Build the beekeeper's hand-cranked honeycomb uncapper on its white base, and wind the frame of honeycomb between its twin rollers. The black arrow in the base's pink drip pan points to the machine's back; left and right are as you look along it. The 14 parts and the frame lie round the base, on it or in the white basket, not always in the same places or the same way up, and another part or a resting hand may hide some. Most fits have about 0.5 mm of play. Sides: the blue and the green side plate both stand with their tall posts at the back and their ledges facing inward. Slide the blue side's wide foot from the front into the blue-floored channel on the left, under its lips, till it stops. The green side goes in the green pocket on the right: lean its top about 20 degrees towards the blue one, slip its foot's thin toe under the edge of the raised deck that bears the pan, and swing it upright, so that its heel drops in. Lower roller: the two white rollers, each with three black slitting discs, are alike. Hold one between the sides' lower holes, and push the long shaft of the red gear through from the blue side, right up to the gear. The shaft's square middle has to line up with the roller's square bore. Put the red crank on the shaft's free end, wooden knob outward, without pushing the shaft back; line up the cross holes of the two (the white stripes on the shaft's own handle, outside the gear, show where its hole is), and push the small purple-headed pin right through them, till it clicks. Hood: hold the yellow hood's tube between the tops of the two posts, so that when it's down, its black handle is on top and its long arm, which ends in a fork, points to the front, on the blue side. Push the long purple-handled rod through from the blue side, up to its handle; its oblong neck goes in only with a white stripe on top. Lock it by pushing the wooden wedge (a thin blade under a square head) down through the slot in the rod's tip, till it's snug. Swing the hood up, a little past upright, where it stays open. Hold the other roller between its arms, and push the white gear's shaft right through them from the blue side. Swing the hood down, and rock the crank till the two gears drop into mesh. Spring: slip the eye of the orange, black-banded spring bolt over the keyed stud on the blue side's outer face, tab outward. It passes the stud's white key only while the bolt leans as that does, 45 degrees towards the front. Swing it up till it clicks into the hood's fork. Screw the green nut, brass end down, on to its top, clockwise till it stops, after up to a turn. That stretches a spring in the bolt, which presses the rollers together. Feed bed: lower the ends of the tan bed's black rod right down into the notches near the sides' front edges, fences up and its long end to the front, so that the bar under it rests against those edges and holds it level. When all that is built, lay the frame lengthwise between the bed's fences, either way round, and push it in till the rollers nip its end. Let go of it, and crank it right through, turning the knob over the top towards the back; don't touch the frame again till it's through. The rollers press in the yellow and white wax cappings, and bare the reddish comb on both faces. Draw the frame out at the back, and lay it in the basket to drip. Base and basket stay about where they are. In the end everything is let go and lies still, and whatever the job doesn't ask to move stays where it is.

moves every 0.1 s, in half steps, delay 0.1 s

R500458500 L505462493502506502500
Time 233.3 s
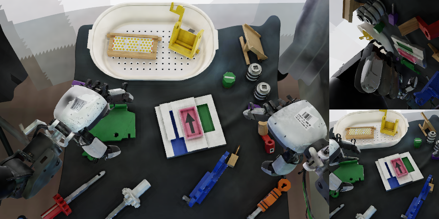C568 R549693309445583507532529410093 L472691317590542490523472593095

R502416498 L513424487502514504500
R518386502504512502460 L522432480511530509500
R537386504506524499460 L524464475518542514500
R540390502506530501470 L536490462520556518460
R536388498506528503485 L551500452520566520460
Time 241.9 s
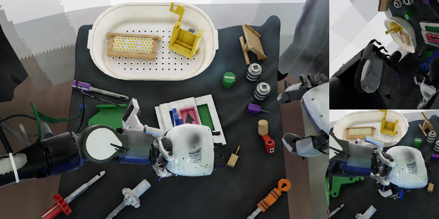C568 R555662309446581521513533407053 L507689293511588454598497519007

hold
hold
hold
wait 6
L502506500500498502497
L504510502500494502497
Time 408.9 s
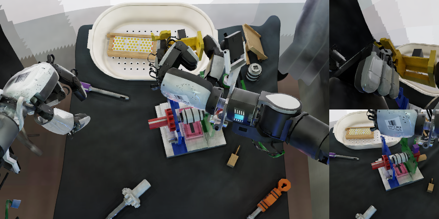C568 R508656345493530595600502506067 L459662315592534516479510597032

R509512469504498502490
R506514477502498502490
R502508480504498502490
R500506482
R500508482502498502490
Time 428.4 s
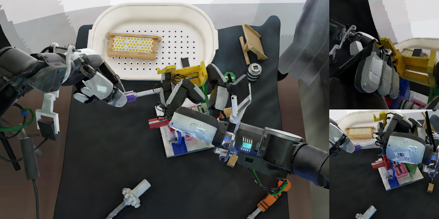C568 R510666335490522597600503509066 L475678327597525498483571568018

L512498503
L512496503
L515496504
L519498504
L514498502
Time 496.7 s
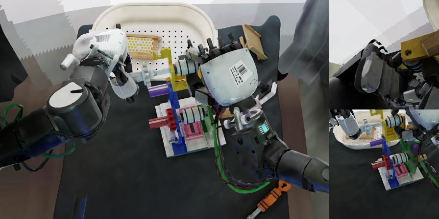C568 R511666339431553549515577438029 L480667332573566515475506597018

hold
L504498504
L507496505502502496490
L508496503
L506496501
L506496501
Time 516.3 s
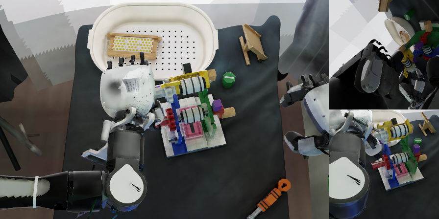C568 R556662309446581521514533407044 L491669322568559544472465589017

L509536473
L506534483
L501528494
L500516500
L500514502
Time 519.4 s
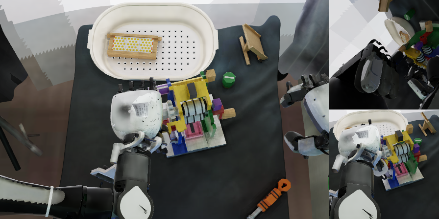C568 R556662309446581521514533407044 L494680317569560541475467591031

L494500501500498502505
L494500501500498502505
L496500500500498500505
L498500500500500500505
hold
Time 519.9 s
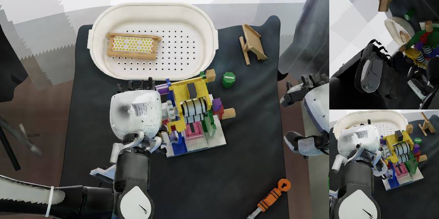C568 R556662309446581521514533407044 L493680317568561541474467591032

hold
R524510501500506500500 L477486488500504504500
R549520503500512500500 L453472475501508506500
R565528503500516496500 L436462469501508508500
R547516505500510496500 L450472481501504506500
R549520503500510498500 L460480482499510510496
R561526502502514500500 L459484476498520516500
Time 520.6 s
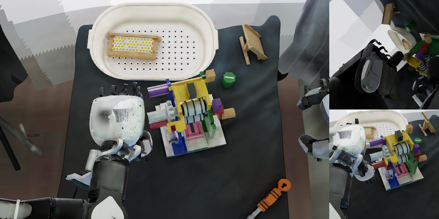C568 R565666309447581525506533406044 L485675312567564537482466592032

R560530500500514496500 L467486473498520516500
R530518501500506498500 L477488474500520520500
R508506501 L496490466498526522500
L525498455496532523500
L541502453494532523500
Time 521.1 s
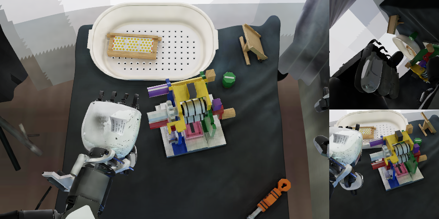C568 R573670309449581529500533406044 L481673304559578520510468594032

L557506454494532521500
L571508452494534519500
L555504468497522508500
L560506474497520508500
L566510473498522516500
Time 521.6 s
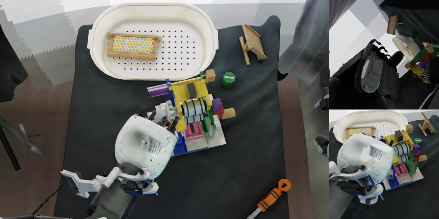C568 R573670309449581529500533406044 L491675295547588507535475590032

L564508475497520512500
L573510470495520511500
L573512472497520512500
L581512471497520512500
L562506477497516506500
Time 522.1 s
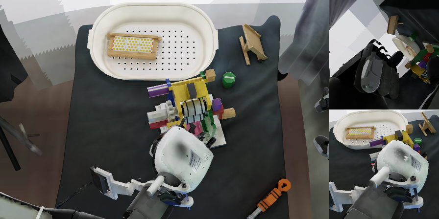C568 R573670309449581529500533406044 L506678290534594498552483584032

L560506480496514504500
L566510481499514510500
L576514478499516512500
L562508477496514504500
L562508479496512504500
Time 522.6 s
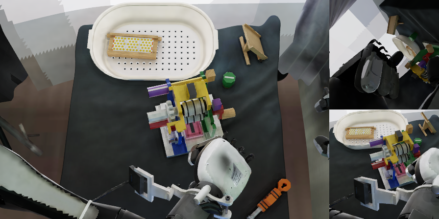C568 R573670309449581529500533406044 L519681286527596493561489578032

L567510485499512508500
L579512484499512508500
L562508481498510504500
L561508483500510504500
L569510483499512506500
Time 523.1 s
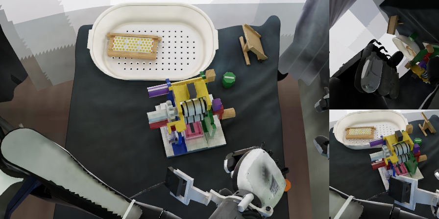C568 R573670309449581529500533406044 L532684282520597490568494573032

L573512486499510506500
L561508483498510502500
L547514485500508502500
L537518490
L531520493500504502500
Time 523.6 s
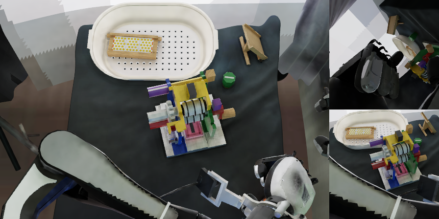C568 R573670309449581529500533406044 L545687280515598488572497569032

L525516491
L521512494498504502500
L518510496
L516510496
L515510494
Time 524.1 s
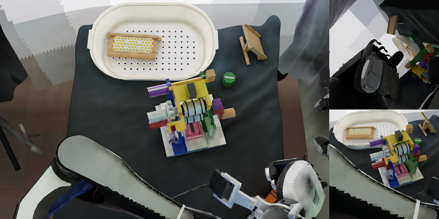C568 R573670309449581529500533406044 L549690279513598487574499568032

L515510494500502502500
L514508497
L510506497
L504502500
hold
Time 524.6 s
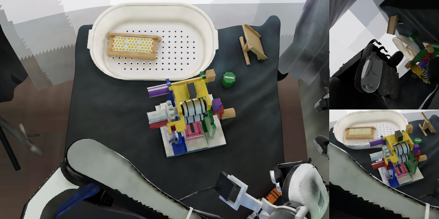C568 R573670309449581529500533406044 L551692279512598487574500567032

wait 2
L502512500
L504524498
L502530496
L501524494
L502518496
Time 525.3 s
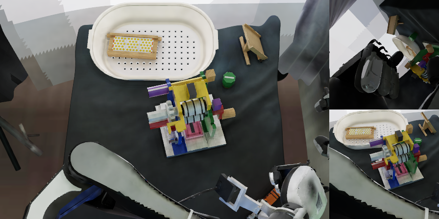C568 R573670309449581529500533406044 L552696278512599487574500567032

L504516498
L504516498
L502516498
L502514498
L502508498500500498469
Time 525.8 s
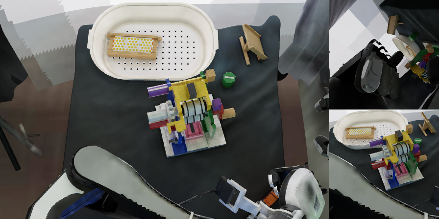C568 R573670309449581529500533406044 L552700278512599488574500567032

L502502498500500498469
L500500498500500498481
L500500498500500500489
L500500500500500500489
L500500500500500500489
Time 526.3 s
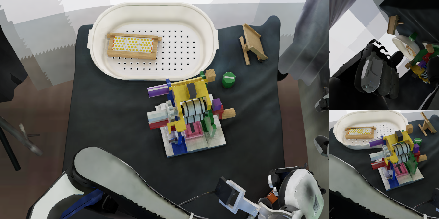C568 R573670309449581529500533406044 L552700278513598488574499567014

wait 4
L498482500
L496462502
L500448502
L503444506
L501466506
L500486504
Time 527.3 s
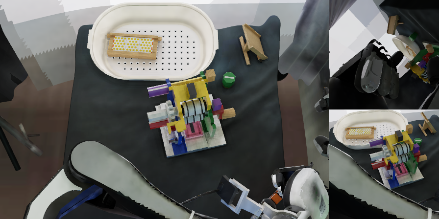C568 R573670309449581529500533406044 L553692277513598487575499566014

L498496502
hold
L500496502
L500496502
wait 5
L480486486491488489490
L463474472480476478490
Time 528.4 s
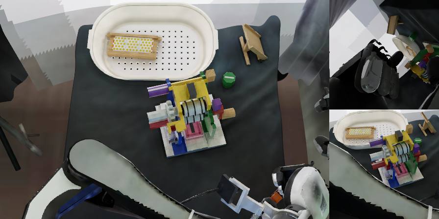C568 R573670309449581529500533406044 L551691276516597485573499569014

L441464470473466471490
L427462474468460467490
L416466487464456464490
L411474497464454462490
L407482510464452462490
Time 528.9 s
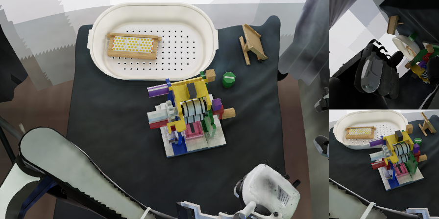C568 R573670309449581529500533406044 L537683268554578469545504589014

L405490514462452462490
L406496520462454464490
L404498528462452464490
L403502536462452462490
L402506541462450462490
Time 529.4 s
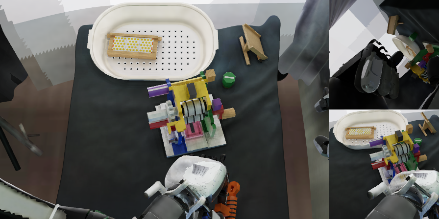C568 R573670309449581529500533406044 L519680271588540476513527595014

L399514551462450466490
L397520557462450466490
L402526561464454468490
L402532565467458471490
L420536559471466475490
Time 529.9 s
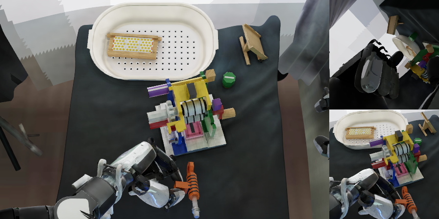C568 R573670309449581529500533406044 L500682284599500510492559580014

L433540553474474483490
L451538549478480486490
L465534546482482486490
L493526533489488491490
L518520520494496497490
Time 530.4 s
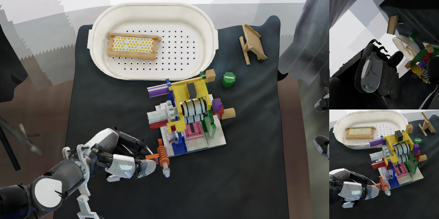C568 R573670309449581529500533406044 L489688296595490530486572568014

L521506510496498496490
L514500502
hold
hold
hold
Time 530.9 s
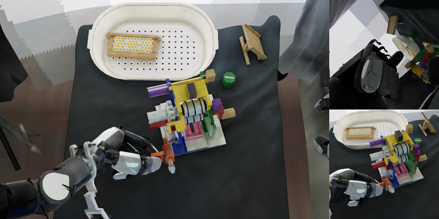C568 R573670309449581529500533406044 L492689297595489531487574566014

L504504498500496502490
L507506493502494504490
L507502493
L507502491
L502502496
hold
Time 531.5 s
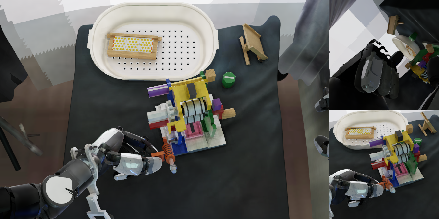C568 R573670309449581529500533406044 L493690297594490533484572567014

hold
L504500500
L510496501502500498490
L512494503
L510498503
L509500507500500500490
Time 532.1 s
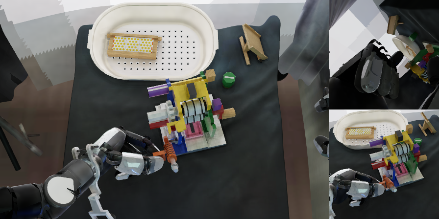C568 R573670309449581529500533406044 L494690297594489533484572568014

L509500507
L513498507
L513498505
L513498505
L513498505
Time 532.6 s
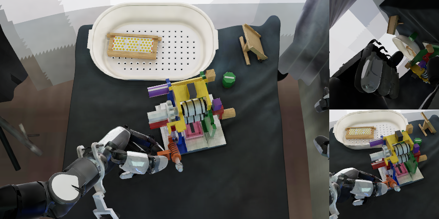C568 R573670309449581529500533406044 L496690298594490533484572567014

L513498505
L513498505
L513498505
L500500500
L500500500500500500490
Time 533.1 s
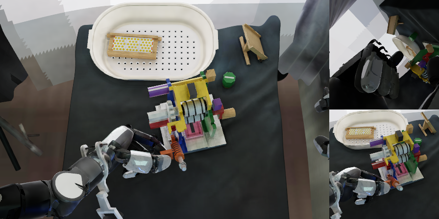C568 R573670309449581529500533406044 L497690298594490534484572567014

hold
hold
hold
hold
L498496504494500499490
L495492509487500495490
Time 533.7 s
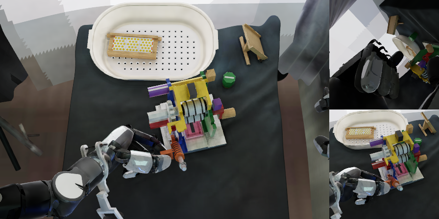C568 R573670309449581529500533406044 L497690299594491533484573566014

L493488511483498494490
L493490509489498495490
L497488510485498494490
L499488510477500494490
L501486512473498491490
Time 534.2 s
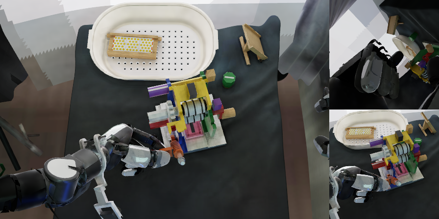C568 R573670309449581529500533406044 L497688300594493533487582556014

L503486514471494489490
L500488516471496489490
L498488518471494489490
L500500500500500500490
L500500500500500500490
